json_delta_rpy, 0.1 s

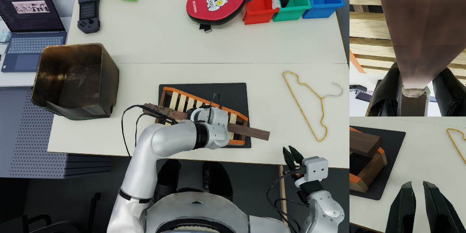R 183 -285 109, 88 19 -43, 21 -98 1, 12. L 288 22 90, 24 42 -88, -96 23 -15, 28. Camera 141 10 701, 24 9 -97, 2 -100 -9

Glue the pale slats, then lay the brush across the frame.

{"right": {"position": {"x": 1.1, "y": 0.3, "z": 0.2}, "rotation": {"roll": -0.4, "pitch": -0.1, "yaw": 0.3}}, "left": {"position": {"x": 0.4, "y": -0.4, "z": 0.6}, "grip": 0.00}}
